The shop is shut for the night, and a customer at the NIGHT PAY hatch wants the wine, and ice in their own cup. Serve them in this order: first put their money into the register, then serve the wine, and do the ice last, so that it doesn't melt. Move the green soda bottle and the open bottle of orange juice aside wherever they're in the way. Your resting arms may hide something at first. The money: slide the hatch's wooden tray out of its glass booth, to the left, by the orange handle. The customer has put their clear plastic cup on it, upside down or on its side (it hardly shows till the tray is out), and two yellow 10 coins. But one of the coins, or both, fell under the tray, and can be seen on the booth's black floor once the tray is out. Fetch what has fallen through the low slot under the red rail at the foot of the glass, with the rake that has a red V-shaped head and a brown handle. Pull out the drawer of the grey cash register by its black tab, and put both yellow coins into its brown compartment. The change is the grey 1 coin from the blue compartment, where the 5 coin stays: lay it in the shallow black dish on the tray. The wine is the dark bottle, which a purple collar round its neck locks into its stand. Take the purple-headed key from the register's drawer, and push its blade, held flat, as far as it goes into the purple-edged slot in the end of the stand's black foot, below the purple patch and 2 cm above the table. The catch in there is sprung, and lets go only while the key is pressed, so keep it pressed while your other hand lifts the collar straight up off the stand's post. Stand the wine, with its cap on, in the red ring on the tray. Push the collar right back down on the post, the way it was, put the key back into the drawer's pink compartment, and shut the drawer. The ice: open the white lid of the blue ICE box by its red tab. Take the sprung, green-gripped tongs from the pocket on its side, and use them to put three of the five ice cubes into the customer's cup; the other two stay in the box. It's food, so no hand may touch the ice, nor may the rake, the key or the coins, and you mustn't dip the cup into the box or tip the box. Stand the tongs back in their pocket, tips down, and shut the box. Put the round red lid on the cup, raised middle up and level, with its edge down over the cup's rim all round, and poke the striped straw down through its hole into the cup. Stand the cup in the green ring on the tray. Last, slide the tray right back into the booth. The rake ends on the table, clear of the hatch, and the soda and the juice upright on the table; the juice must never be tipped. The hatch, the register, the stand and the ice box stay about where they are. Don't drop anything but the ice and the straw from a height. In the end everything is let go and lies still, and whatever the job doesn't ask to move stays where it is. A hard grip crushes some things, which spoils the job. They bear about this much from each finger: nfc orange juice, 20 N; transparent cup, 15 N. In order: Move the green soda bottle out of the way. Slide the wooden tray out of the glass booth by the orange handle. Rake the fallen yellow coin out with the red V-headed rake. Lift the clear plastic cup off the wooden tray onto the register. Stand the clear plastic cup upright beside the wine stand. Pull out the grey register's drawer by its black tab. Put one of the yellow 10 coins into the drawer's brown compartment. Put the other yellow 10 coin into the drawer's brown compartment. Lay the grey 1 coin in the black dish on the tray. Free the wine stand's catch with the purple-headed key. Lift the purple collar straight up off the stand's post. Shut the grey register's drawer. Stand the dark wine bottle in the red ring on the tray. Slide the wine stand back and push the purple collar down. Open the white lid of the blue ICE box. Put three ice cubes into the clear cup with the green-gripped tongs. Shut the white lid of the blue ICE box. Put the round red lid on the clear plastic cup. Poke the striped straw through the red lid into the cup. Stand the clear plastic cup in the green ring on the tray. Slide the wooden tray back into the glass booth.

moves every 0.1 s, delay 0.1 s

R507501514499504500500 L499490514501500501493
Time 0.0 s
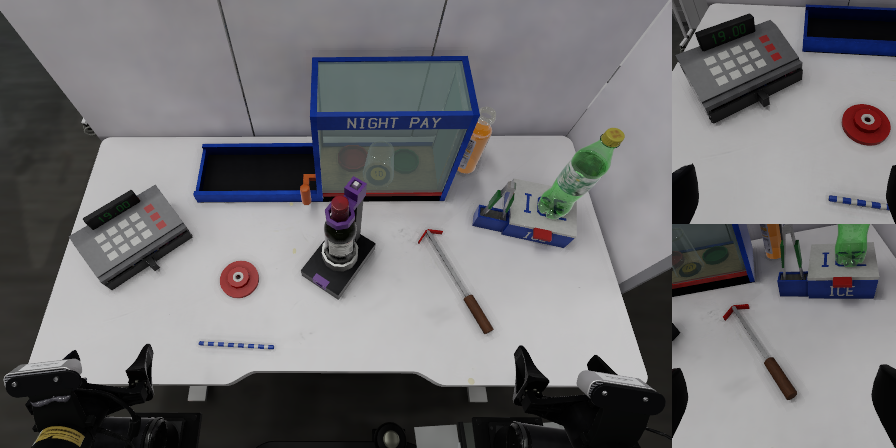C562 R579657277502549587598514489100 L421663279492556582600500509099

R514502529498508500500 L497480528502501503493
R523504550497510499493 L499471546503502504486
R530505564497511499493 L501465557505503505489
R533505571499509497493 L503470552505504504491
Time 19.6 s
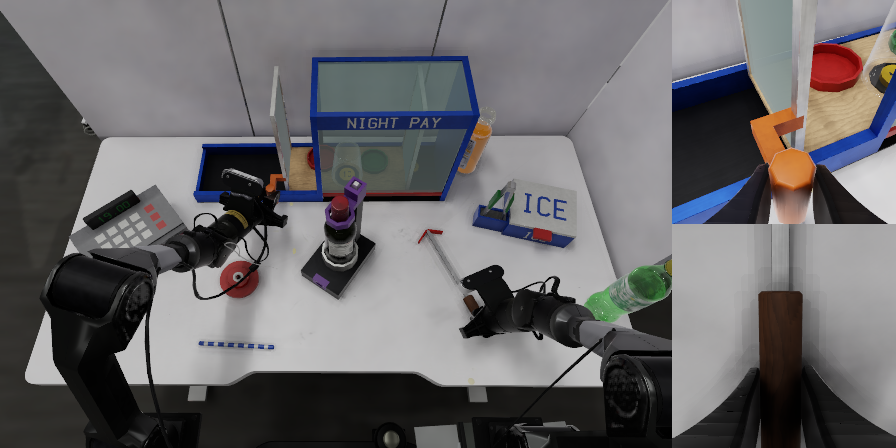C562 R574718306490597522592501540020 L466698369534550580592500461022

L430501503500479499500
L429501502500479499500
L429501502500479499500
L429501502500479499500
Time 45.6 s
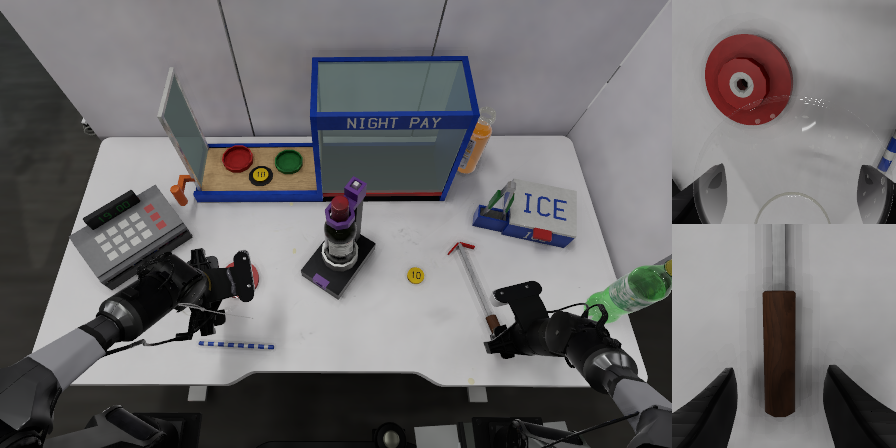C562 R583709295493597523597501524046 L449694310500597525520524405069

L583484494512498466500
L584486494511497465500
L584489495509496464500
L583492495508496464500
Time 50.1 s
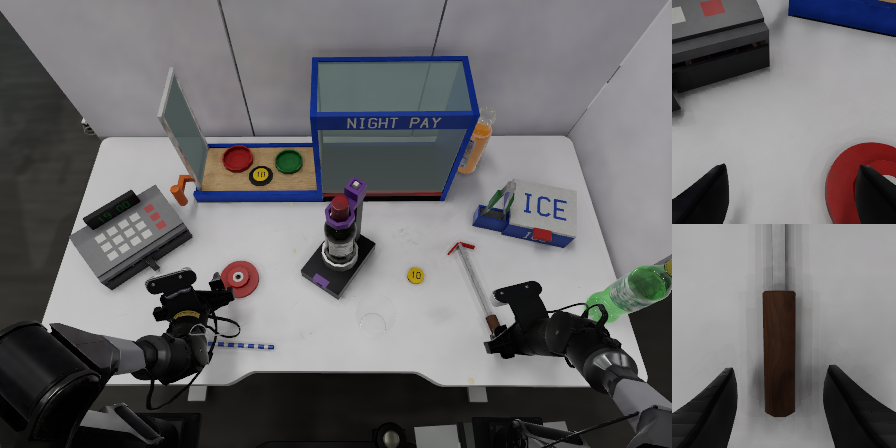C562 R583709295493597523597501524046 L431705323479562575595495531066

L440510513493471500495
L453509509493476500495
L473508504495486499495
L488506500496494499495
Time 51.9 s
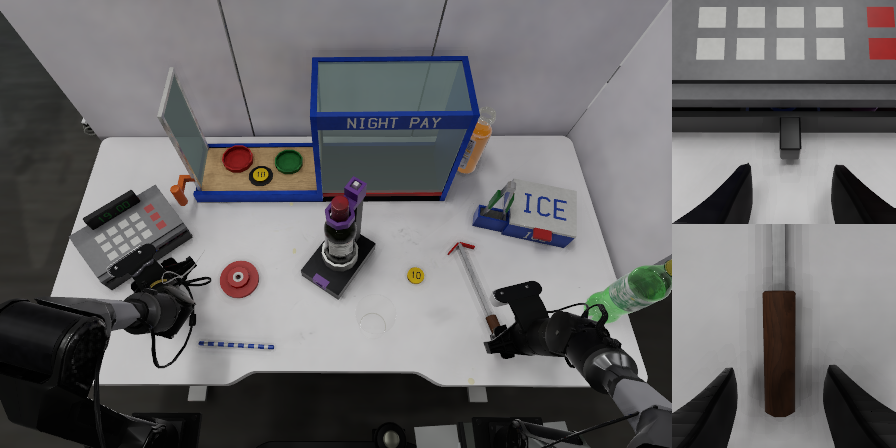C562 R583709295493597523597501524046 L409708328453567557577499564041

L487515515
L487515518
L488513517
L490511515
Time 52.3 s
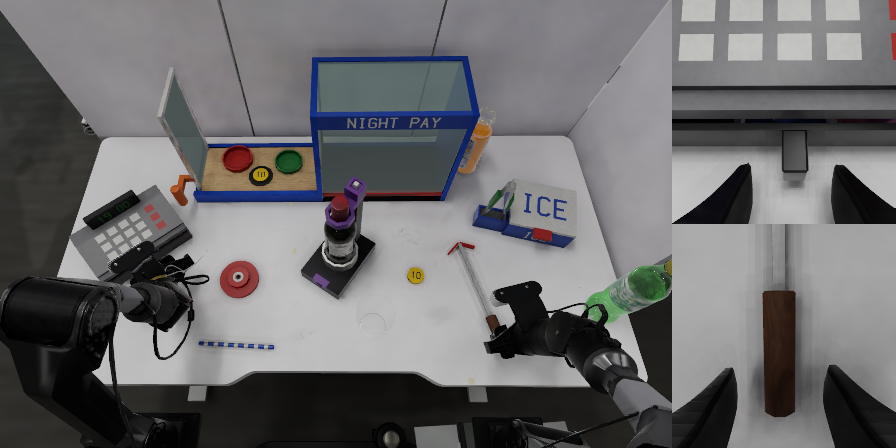C562 R583709295493597523597501524046 L406714332454568557577500564041

L493505509
L496501505
L498499503
L498498502
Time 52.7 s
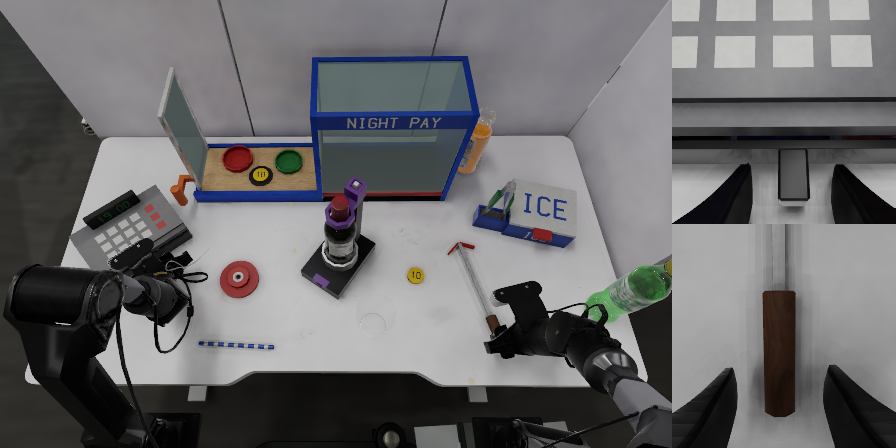C562 R583709295493597523597501524046 L404716335454568557577499563041

L498498502
L498498502
L499498502501499501495
L499499501501499501495
L500499500500500501492
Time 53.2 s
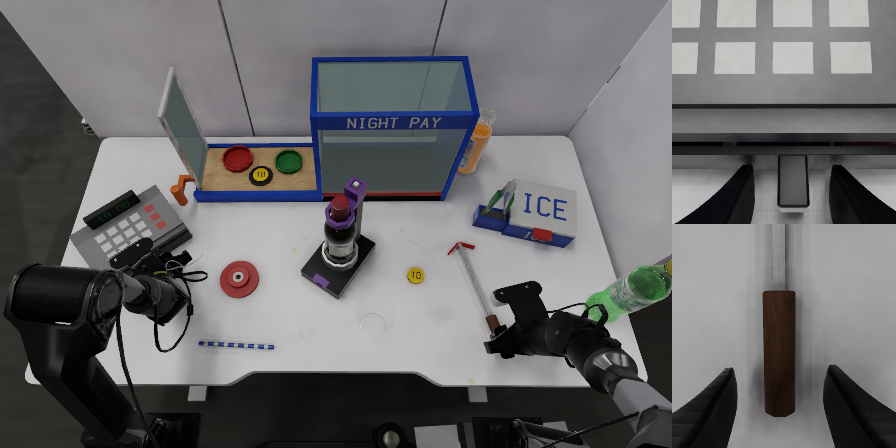C562 R583709295493597523597501524046 L404716335453567557577499563038

L499499500500500500492
L499499500500500500492
L500499501500500500492
L500499501500500500492
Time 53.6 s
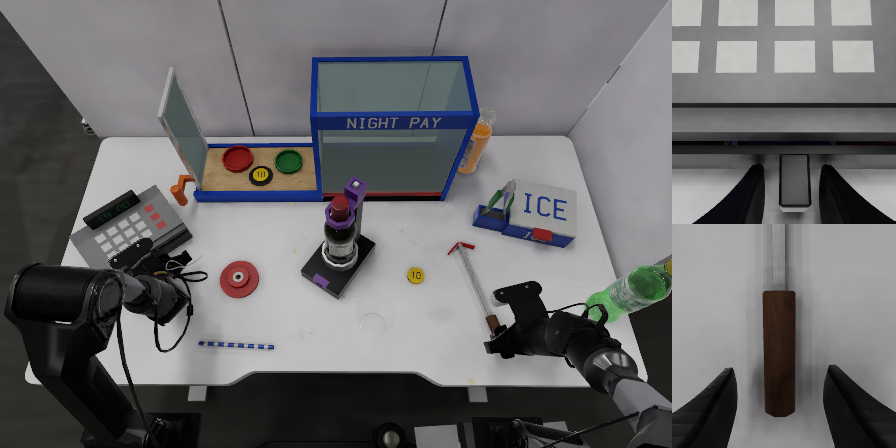C562 R583709295493597523597501524046 L404716335453567557577500564027

L500499501500500500492
L501499501500500500492
L501499501501500500492
L500499501501500500493
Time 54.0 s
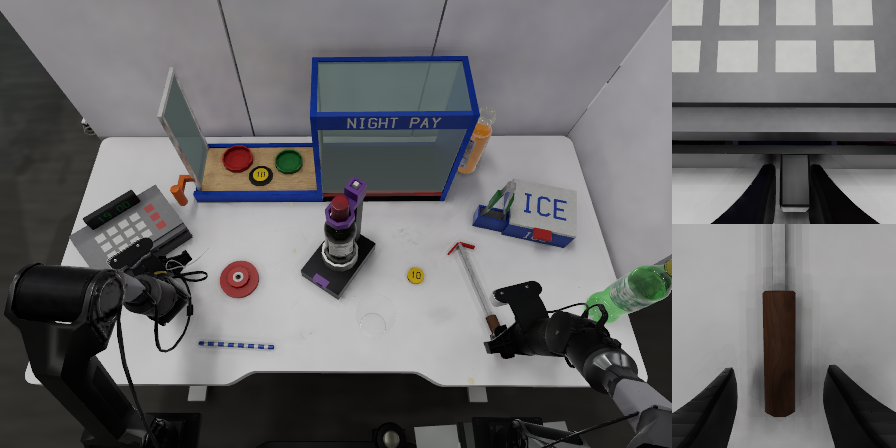C562 R583709295493597523597501524046 L404716335453568557577500564016

L500499500500500500495
L499499500500500500495
L508500490500500500495
L516500481501500500506
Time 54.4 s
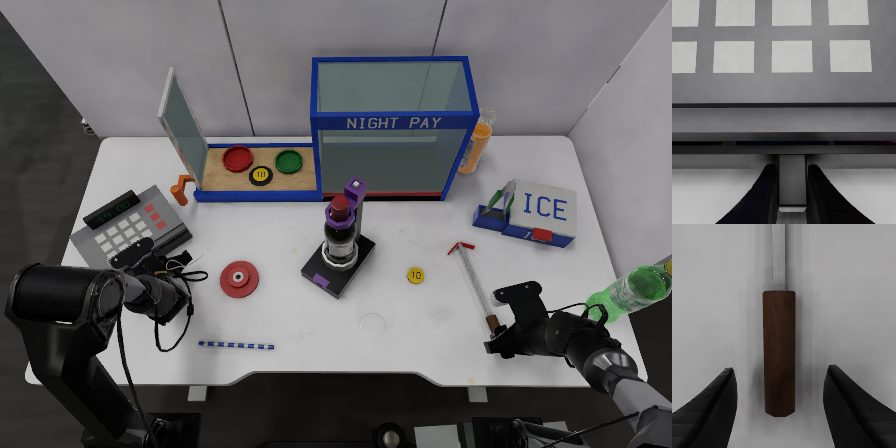C562 R583709295493597523597501524046 L404716335453567557577500563014

L522500471
L526500467
L525500468
L524500469
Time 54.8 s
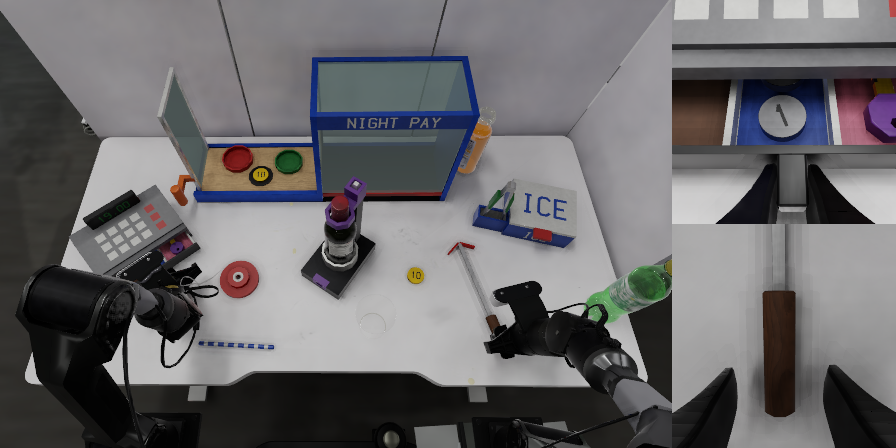C562 R583709295493597523597501524046 L410716327453567557577500563014

L519500475
L515500480
L509500488
L504500493
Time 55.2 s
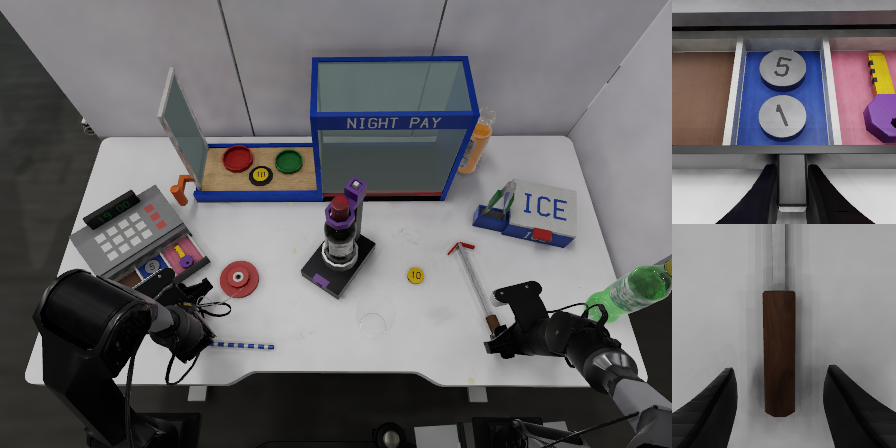C562 R583709295493597523597501524046 L416716320453567558577500564014

L502500496
L501500497
L501500497
L501500497
L501500497
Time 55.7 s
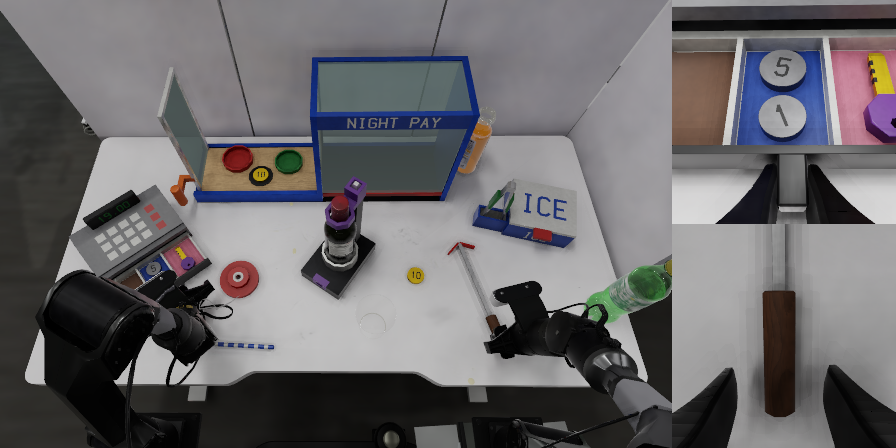C562 R583709295493597523597501524046 L417716319453567558577500564014

L501500498
hold
hold
L500500499499500499526
L500499499500500499526
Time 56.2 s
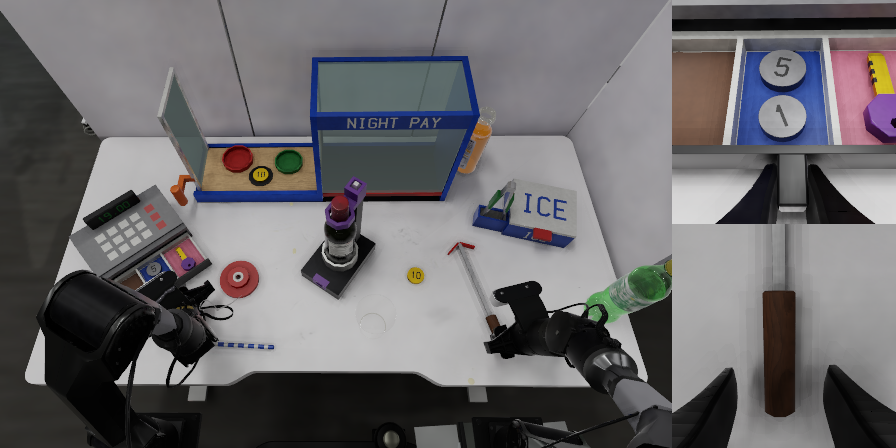C562 R583709295493597523597501524046 L417716319453566558577499564019

L499501499499500500515
L499503498
L502489494
L506476489
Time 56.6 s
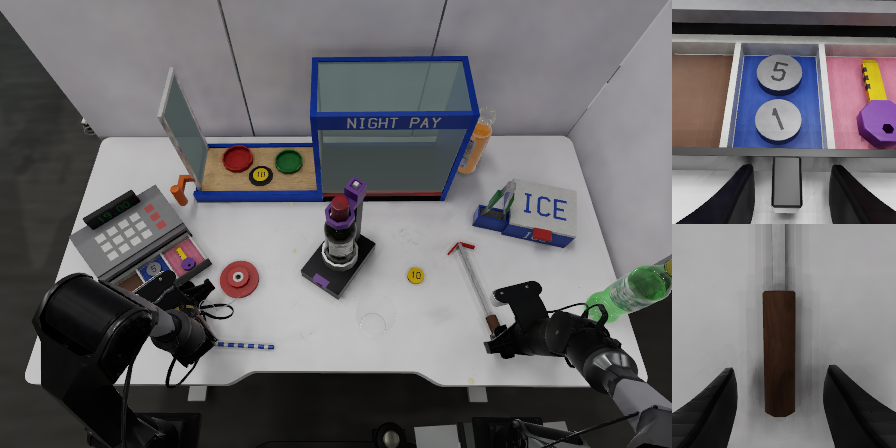C562 R583709295493597523597501524046 L418715319453566559577497564039

L515462503500506501500
L521455518503511500500
L537462537503517496500
L552471550503523492500
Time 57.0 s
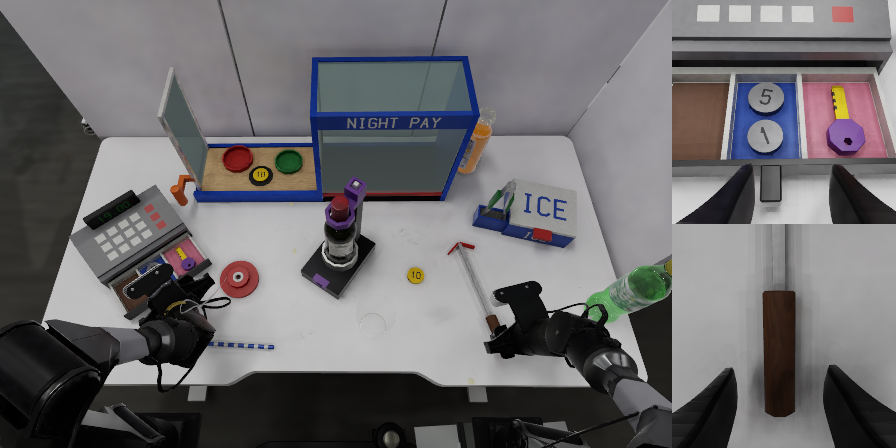C562 R583709295493597523597501524046 L422703321457565563580495560039

L561480555501525489500
L564484555501526487500
L565486555501527487500
L565489555500528488500
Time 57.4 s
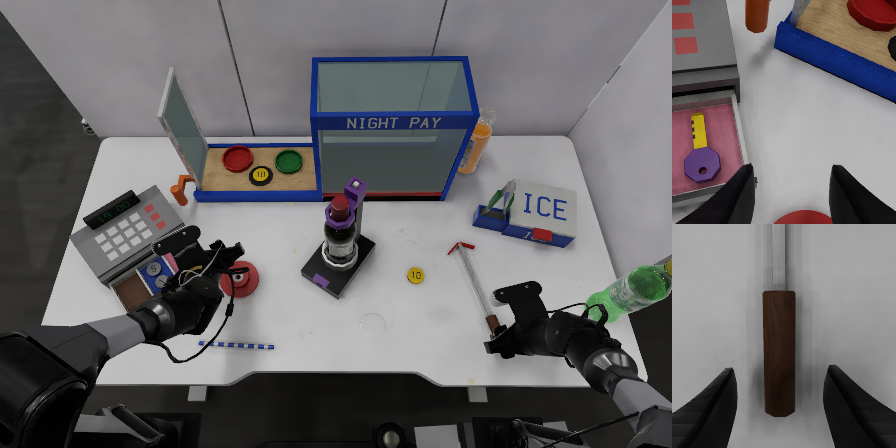C562 R583709295493597523597501524046 L442696337484567572591481537039

L565491554500528488500
L564491552500528488500
L555493544499523490500
L545495536497519493500
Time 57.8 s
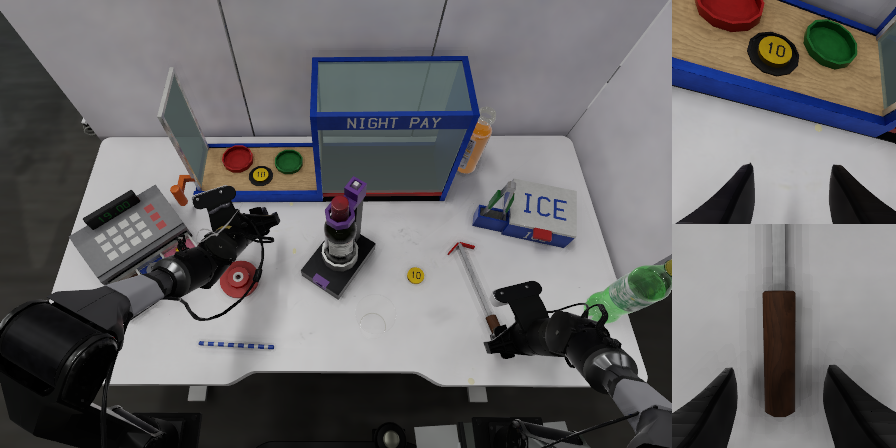C562 R583709295493597523597501524046 L464693354516567572594467509039

L520500528494515500500
L502503521494512502500
L491504515494507506500
L483506516492504512500
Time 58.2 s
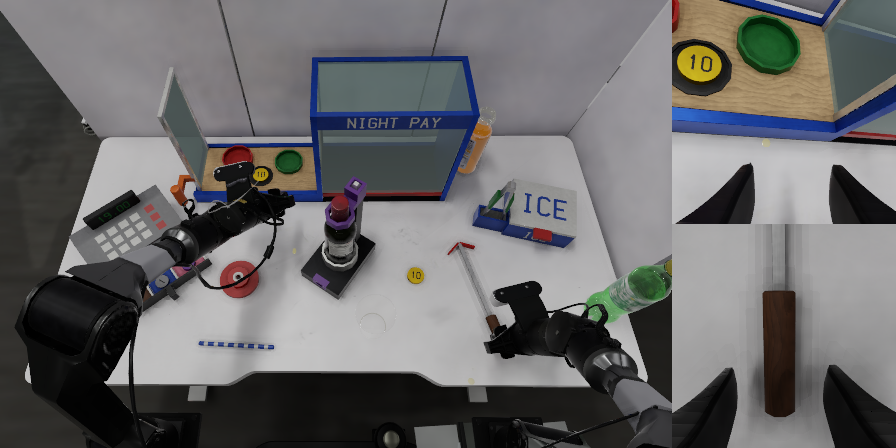C562 R583709295493597523597501524046 L471693363530570565593464496039

L476507520489503517500
L466510528485506523500
L458512534483508526500
L462511535483510524500
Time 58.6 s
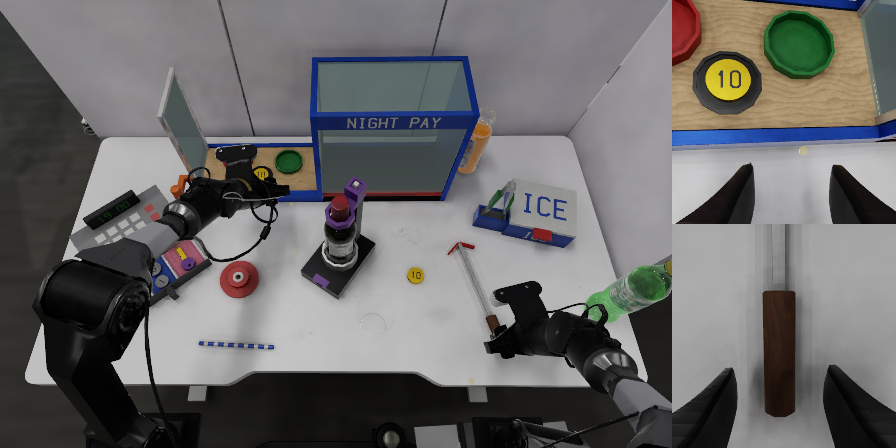C562 R583709295493597523597501524046 L465695370520582553598481494039

L468510534483511522500
L483504531487512514500
L496499529490513508500
L499498518494509504500
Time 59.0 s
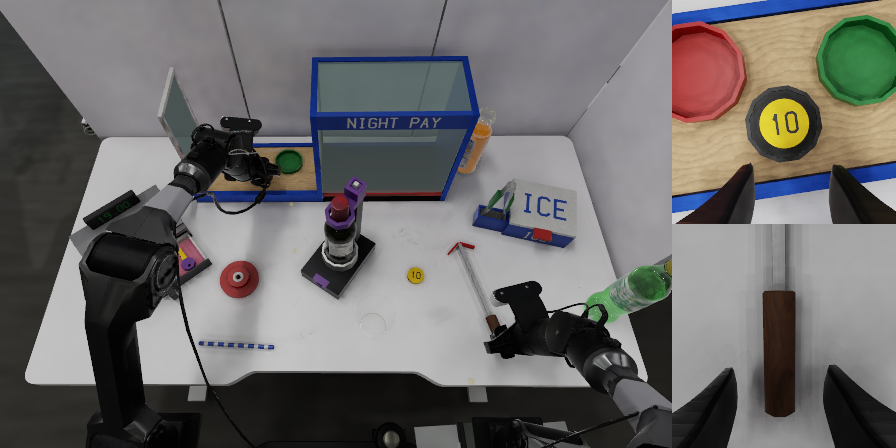C562 R583709295493597523597501524046 L458698382507592537599499484039

L499498508497505501500
L497500502
L495499502
L495499503
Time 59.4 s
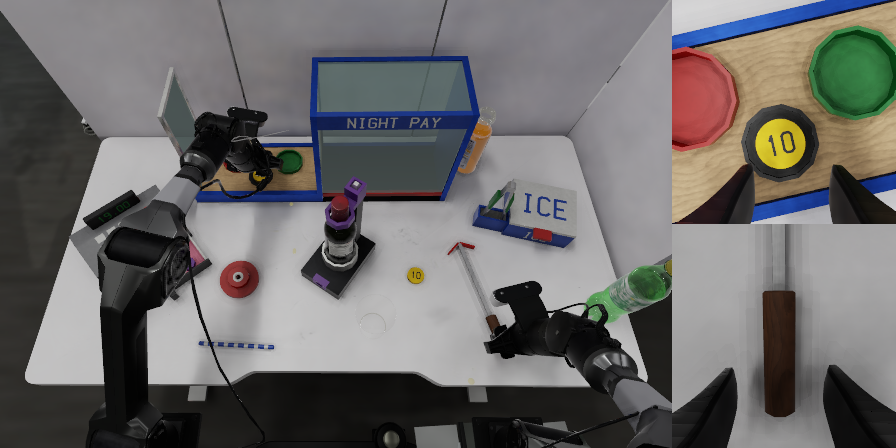C562 R583709295493597523597501524046 L459698384508594533598499478039

L495498503
L496499502
L498499501
hold
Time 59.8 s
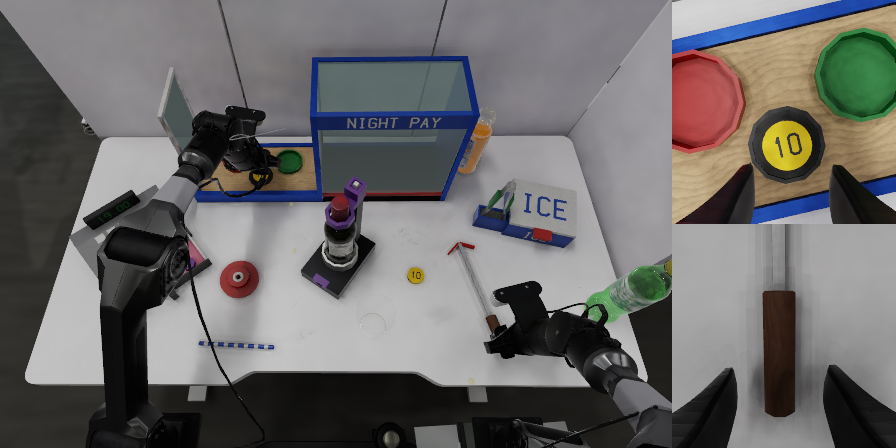C562 R583709295493597523597501524046 L458698385508594533598500478039

hold
hold
hold
L500510505
L500520510
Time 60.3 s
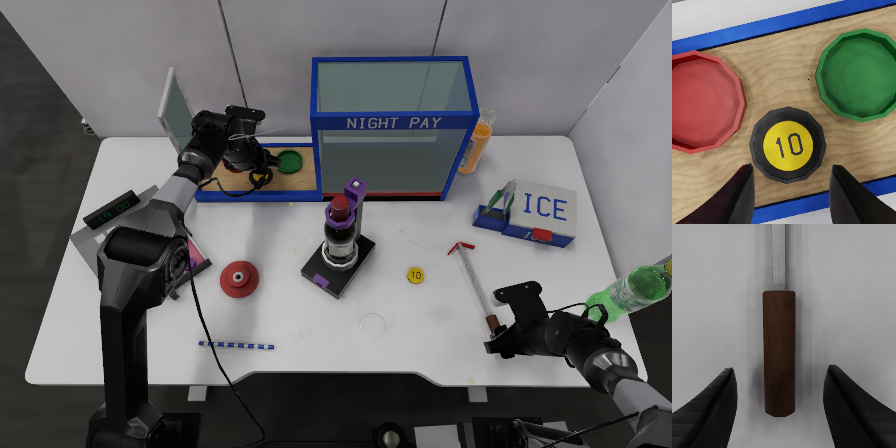C562 R583709295493597523597501524046 L458698385508594533597500478039

L501525511
L502526512
L502520511
L502515510
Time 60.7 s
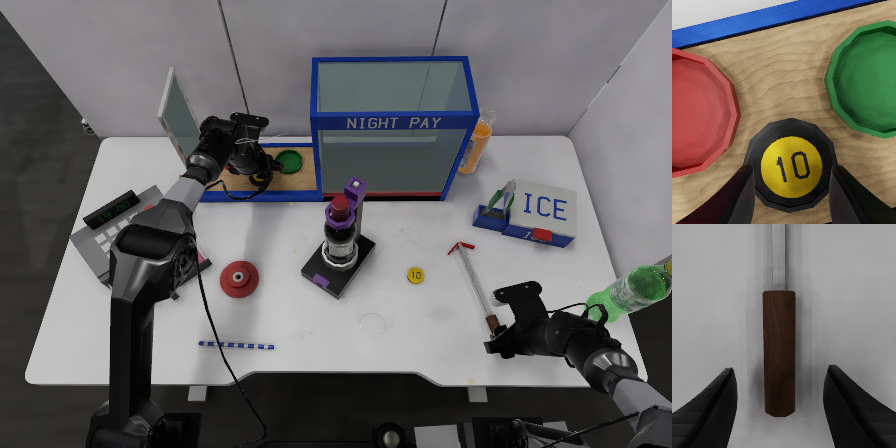C562 R583709295493597523597501524046 L458707387508595531597500478039

L502507507
L501502505
L501499504
L501498504
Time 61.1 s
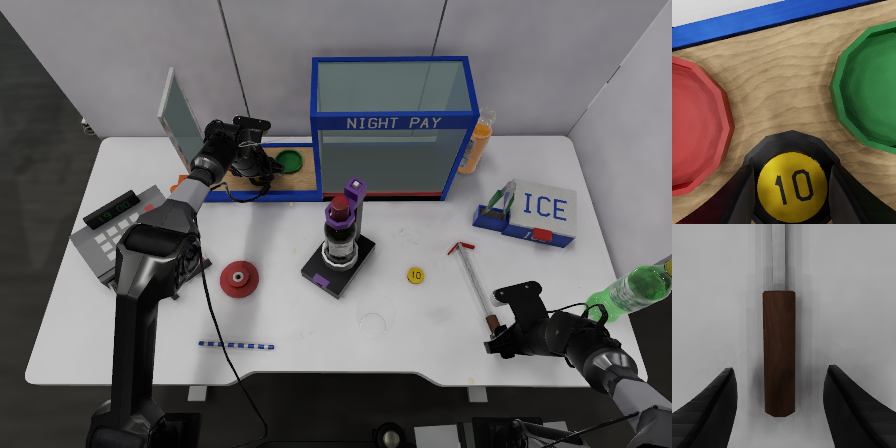C562 R583709295493597523597501524046 L458710389508595532597500478039

L501499503
L501499503
L500499502
hold
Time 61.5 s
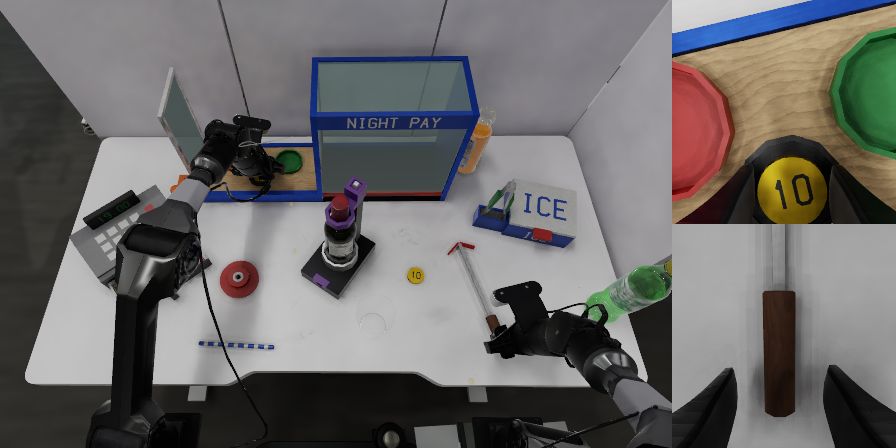C562 R583709295493597523597501524046 L459710389508594533597500478039

L500500500500500500490
L500500500500500500490
L500500500500500500494
L500500500500500500495
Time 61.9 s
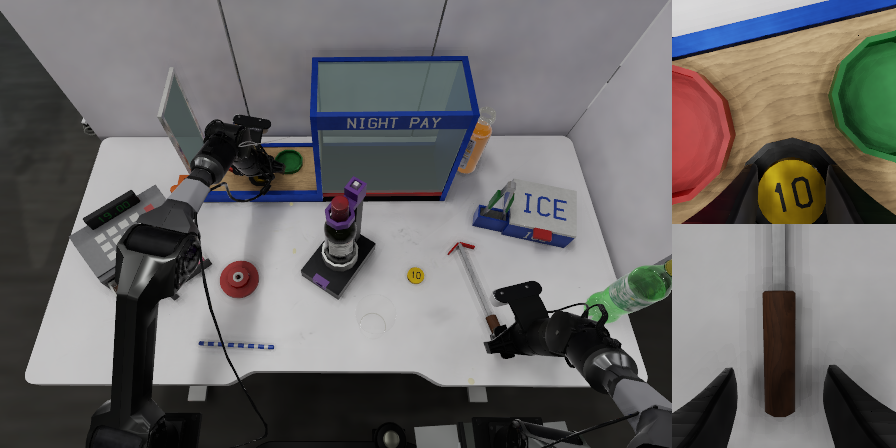C562 R583709295493597523597501524046 L459710390508594533597500478035

L500500500500500500495
L500500500500500501505
L499484499
L499468498
L490466482498497501500
L482468467497494501500
L474481454498491501500
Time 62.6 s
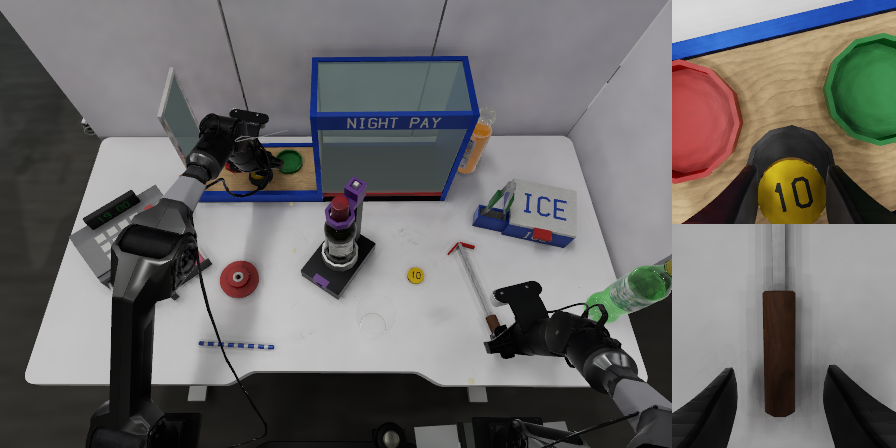C562 R583709295493597523597501524046 L458703387508595532598499479035

L470494450499489501500
L462501447502486501500
L456503445503483500500
L448502446504479500500
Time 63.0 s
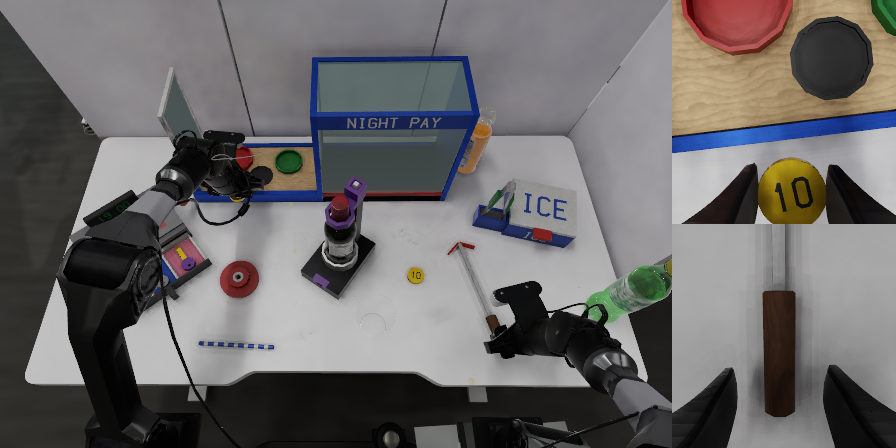C562 R583709295493597523597501524046 L447701369503595530600500491035

L443502447504477500500
L439503448503475501500
L436504449502474501500
L435504450502473501500
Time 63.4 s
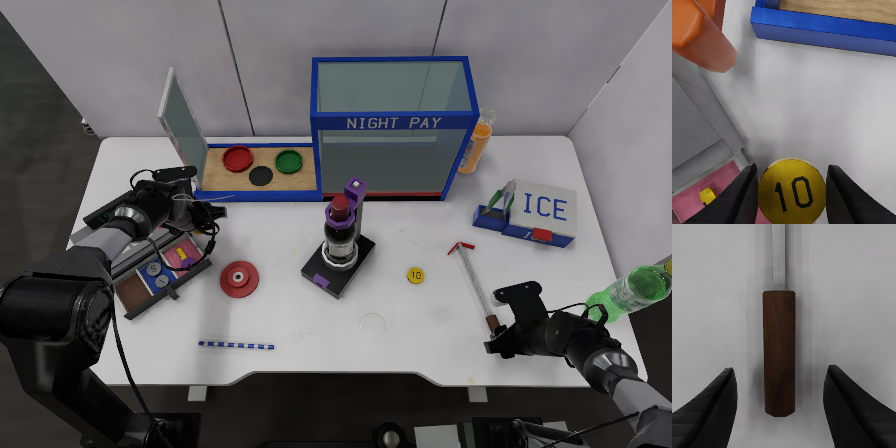C562 R583709295493597523597501524046 L428702350494595532598500518035

L434505451502472501500
L436505453501473500500
L438505454501474500500
L450504461501479501500
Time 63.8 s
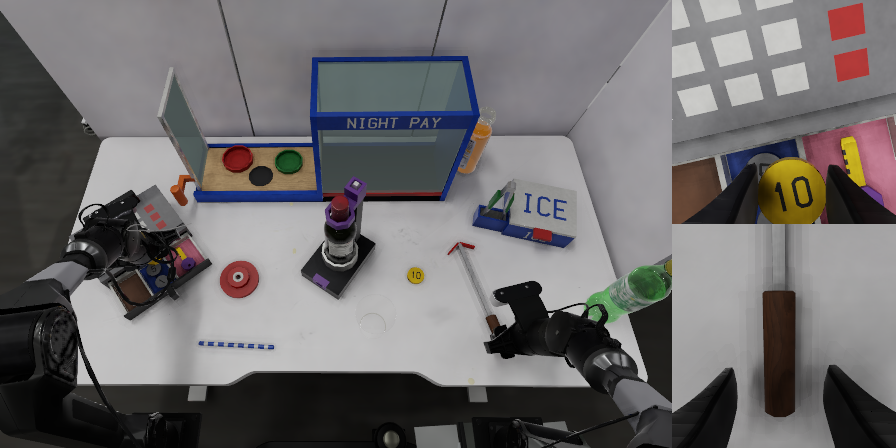C562 R583709295493597523597501524046 L405704334484594529587500548035

L460503468501483501500
L477501482501490501500
L490500492501496501500
L497499497
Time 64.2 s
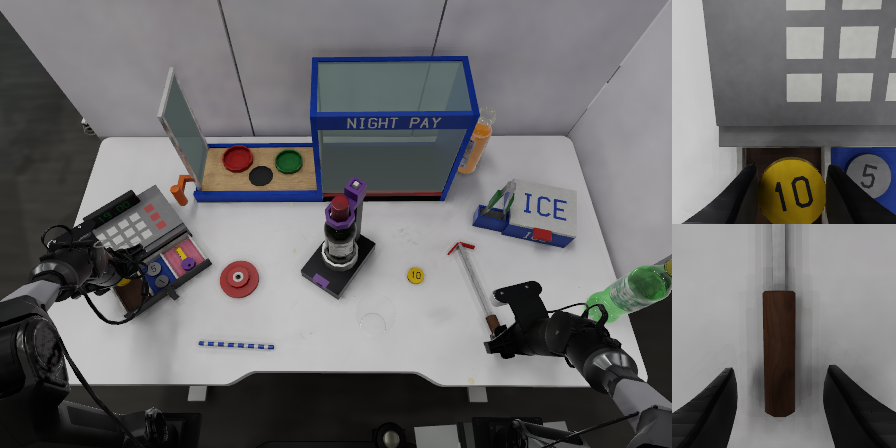C562 R583709295493597523597501524046 L393705325479594526577500564035

L499499498
L500499498
L501500498
hold
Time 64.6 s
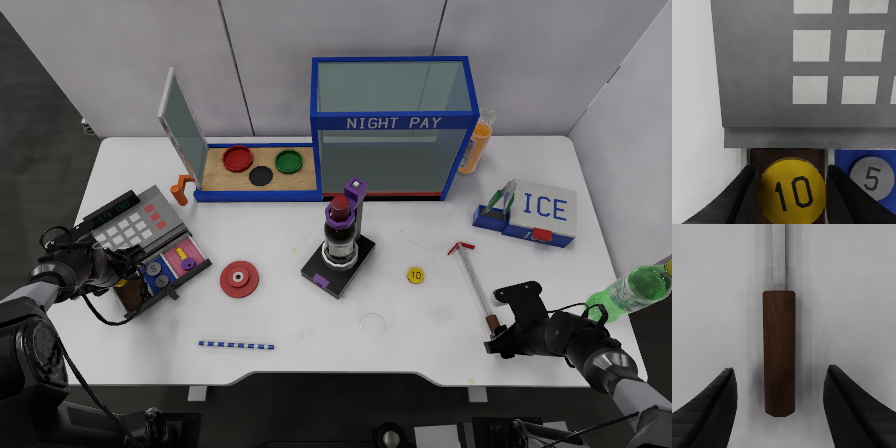C562 R583709295493597523597501524046 L392705325478594527577500564035

hold
hold
hold
hold
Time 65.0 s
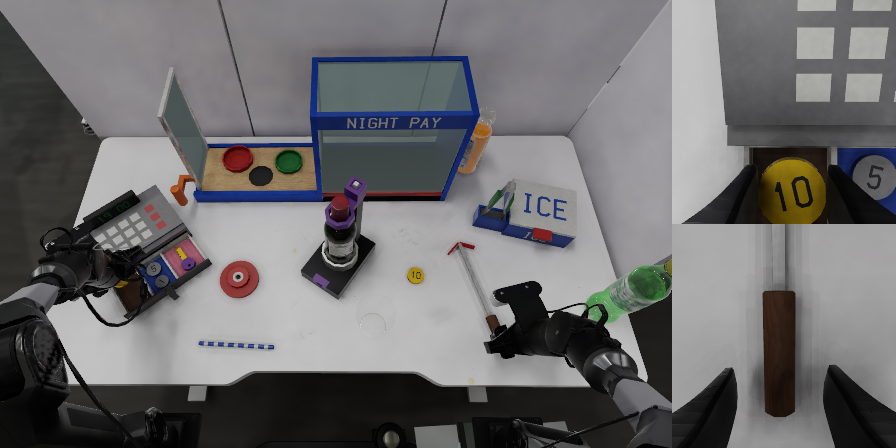C562 R583709295493597523597501524046 L392705324478594526577500564035

L500508500
L501516500
L501520500
L501522499
L501521500
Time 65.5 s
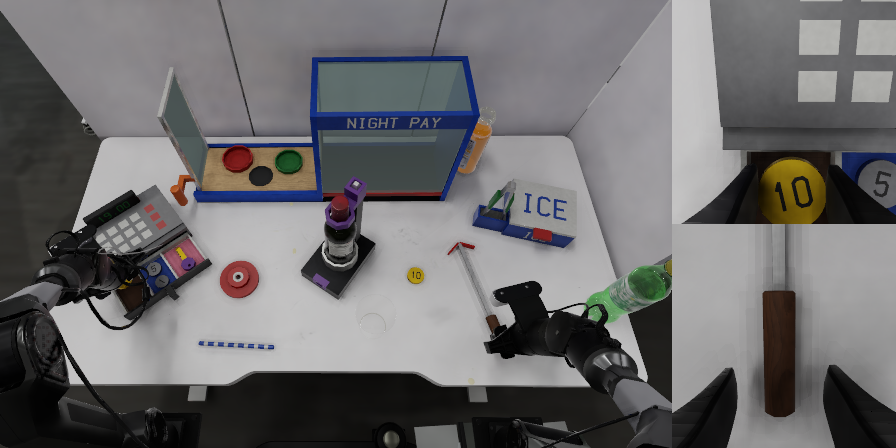C562 R583709295493597523597501524046 L392709324477593527576500564035

L502520500
L502515500
L502509500
L502508498
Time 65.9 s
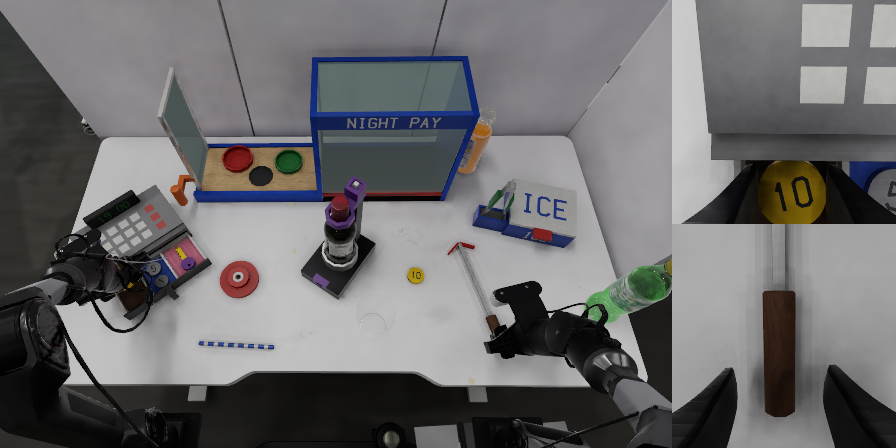C562 R583709295493597523597501524046 L392712325477593528576499565035

L503508497497500498500
L503508497497501498514
L502508497497501499507
L501505498
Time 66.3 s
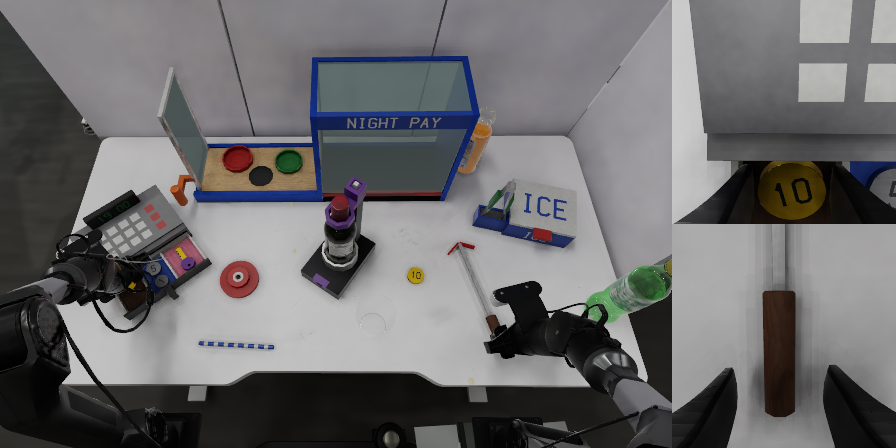C562 R583709295493597523597501524046 L392714325477593528577500564042

L501502499
hold
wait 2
L500483500
L500466499
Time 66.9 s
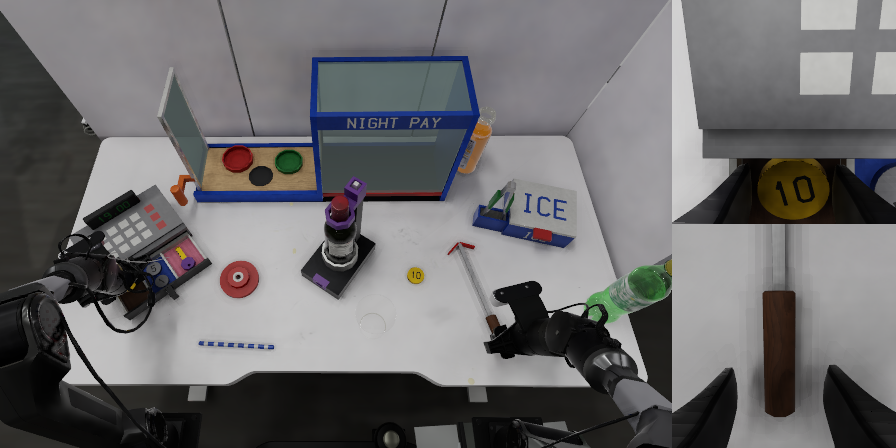C562 R583709295493597523597501524046 L392715324478594526577500564042

L506447486
L511437473
L516434460501502500500
L520436452
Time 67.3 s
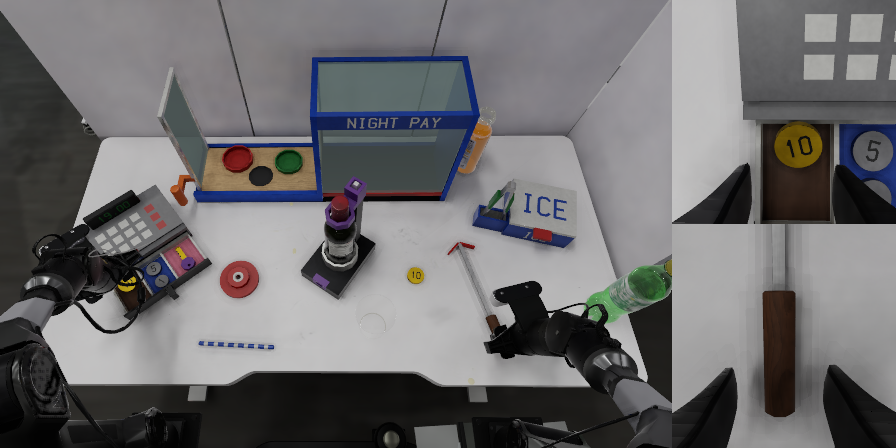C562 R583709295493597523597501524046 L394698319477593527577500564042

L531439457500508499500
L540439465500512499500
L552444490502521500500
L559448510504527501500
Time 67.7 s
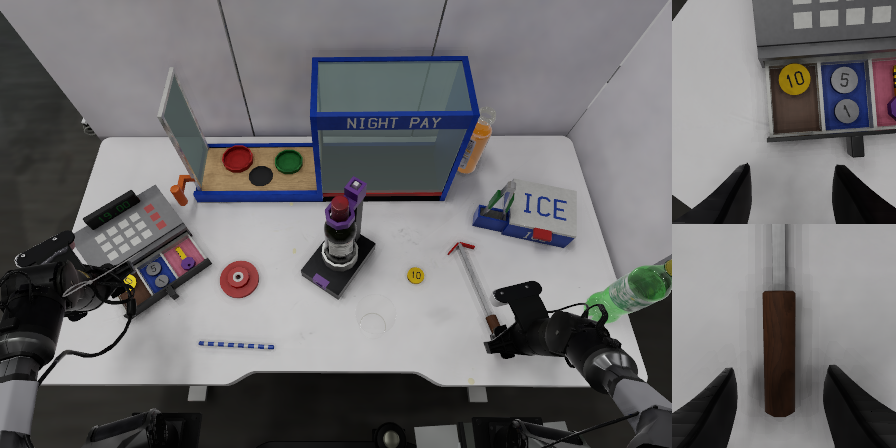C562 R583709295493597523597501524046 L405677307480593530583499556042

L565459526506531501500
L567467533507532501500
L570473529506530500500
L574478524506529500500
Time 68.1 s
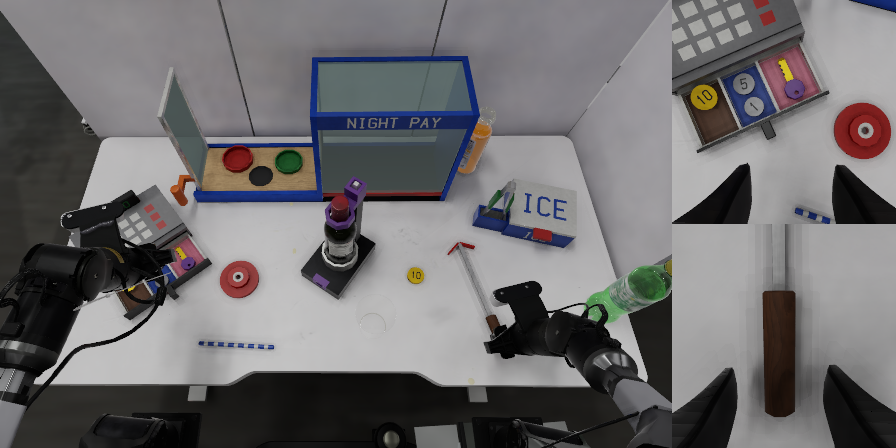C562 R583709295493597523597501524046 L428664314494591541598497521042

L577479514506528500500
L578480507506527499500
L579479498506526498500
L579480492506525497500
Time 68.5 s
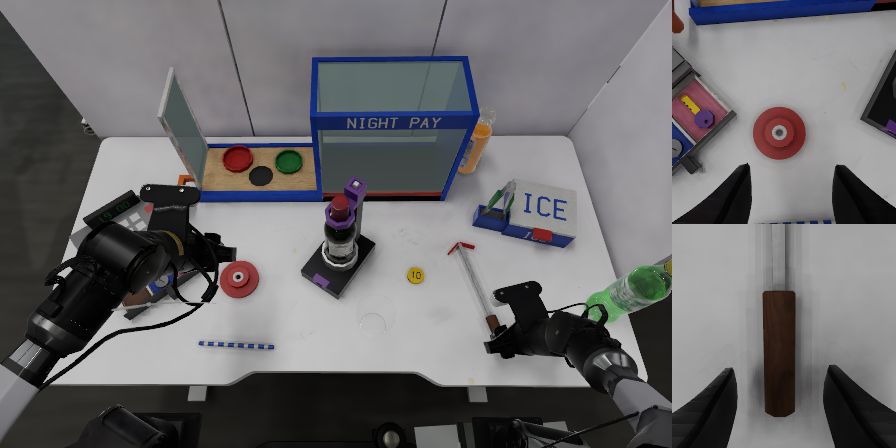C562 R583709295493597523597501524046 L454658318510589545599496486042

L577482481506525496500
L574484472505524496500
L575491471504524496500
L577496474504524497500
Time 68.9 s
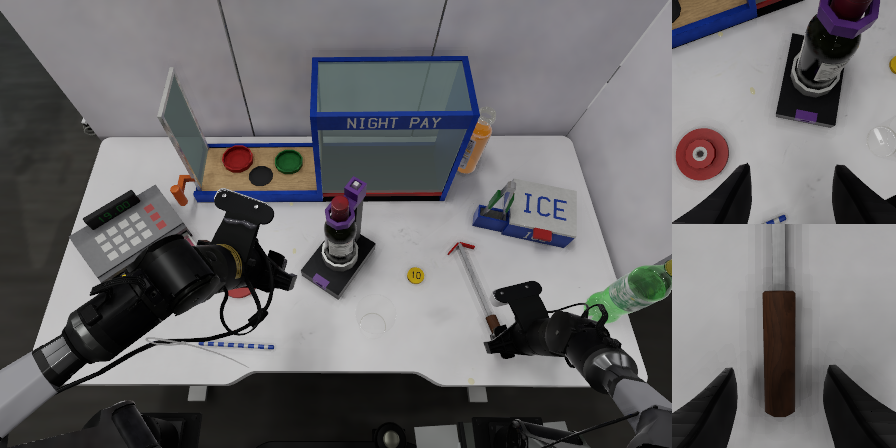C562 R583709295493597523597501524046 L480654310526586543590494457042

L577510484503523498500
L577521493502522499500
L570535508501518501507
L564544518499516503507
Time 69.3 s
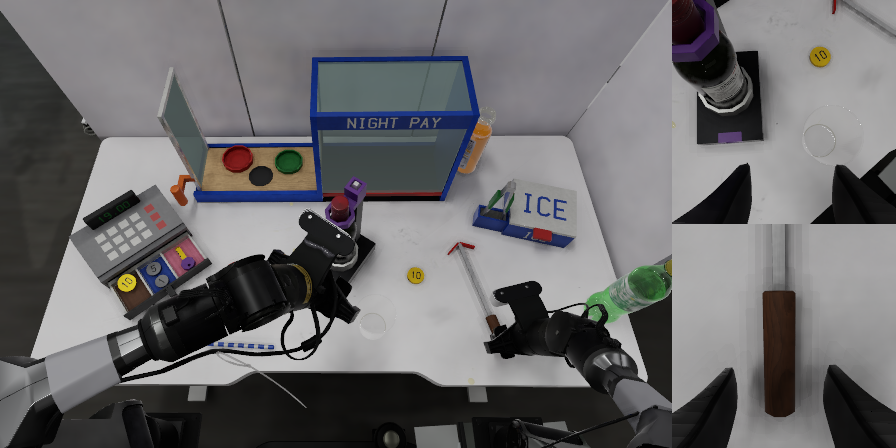C562 R583709295493597523597501524046 L505660304536586536576495435044

L556551527498513504507
L550554533498510504500
L545555537498508504500
L544555539499508505500
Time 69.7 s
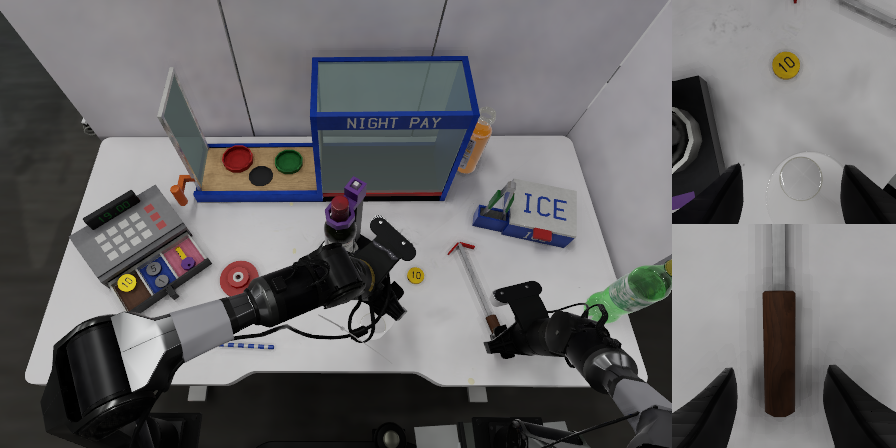C562 R583709295493597523597501524046 L524679311534590526565497424051

L542554538499508505500
L540552537498508505500
L532543530498506504500
L524533524498505503500
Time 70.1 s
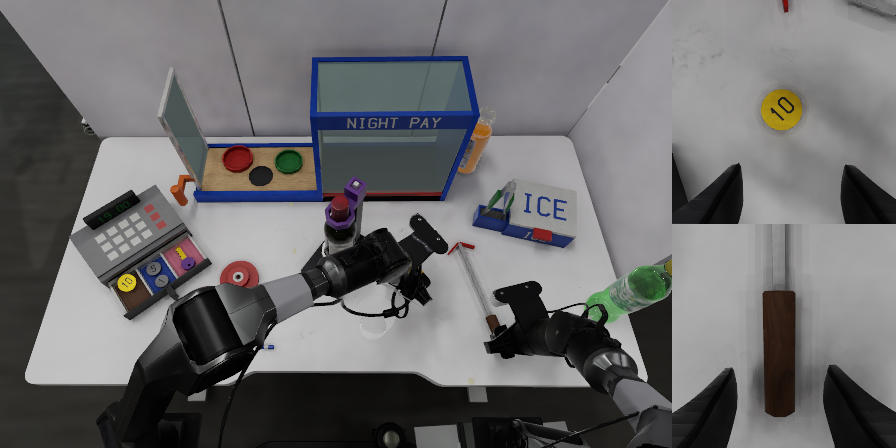C562 R583709295493597523597501524046 L538700322530593521558500419051

L513516515499503502500
L505503509
L501496505
L501494504
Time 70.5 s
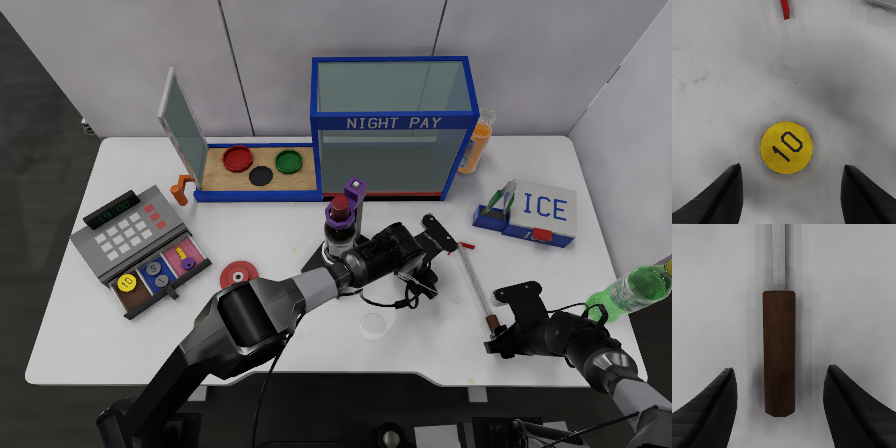C562 R583709295493597523597501524046 L542708326527594518555500417051

L500495504
L500495504
L500496503
L500497502
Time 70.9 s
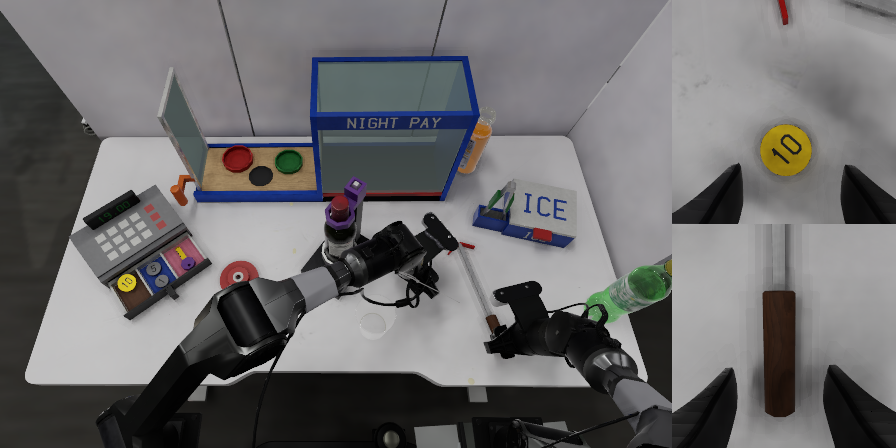C562 R583709295493597523597501524046 L543707326528594518555500416051

L500498501
hold
hold
hold
